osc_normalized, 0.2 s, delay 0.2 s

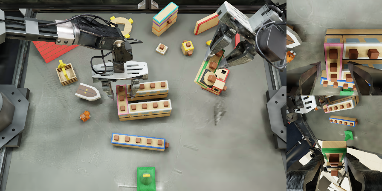R 37 -141 307, -35 59 -73, -28 -81 -52, 31. L 50 77 73, -25 -2 -97, 11 -99 -1, 47. Camera -267 12 839, 38 0 -92, 1 -100 0

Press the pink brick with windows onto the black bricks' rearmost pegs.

[0.000, 0.000, 0.000, 0.000, 0.000, 0.000, 1.00, 0.022, 0.005, 0.073, 0.003, 0.005, -0.004, -0.76]
